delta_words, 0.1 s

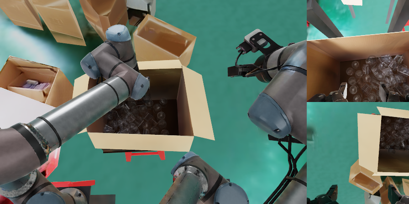R 286 537 343, -2 89 46, -100 0 -6, 87. L -70 812 400, 16 95 -26, -98 18 6, 59. Camera 1312, 0 91 41, 100 0 0

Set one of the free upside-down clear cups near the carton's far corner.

L right 46 down 106 away 1 tipnear 13 cw 4 tipright 3 open 1
